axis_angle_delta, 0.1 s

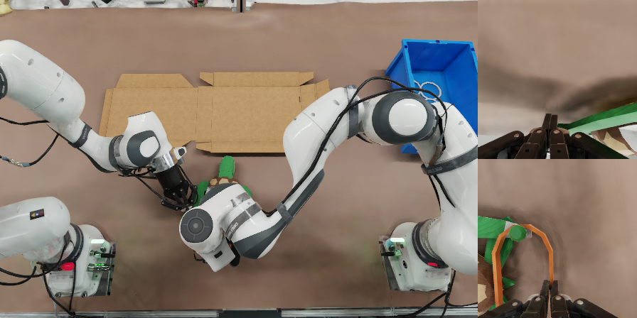R 1 101 43, 0 -3 -100, -99 16 0, 4. L 103 184 23, -68 -36 -64, 47 -88 0, 0. Camera -96 21 1036, 36 0 -93, -1 -100 0

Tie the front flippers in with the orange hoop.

right position: 0.1 0.1 -0.4; rotation: -0.24 0.17 0.96 0.8; gripper: 0.0
left position: 0.0 0.0 0.0
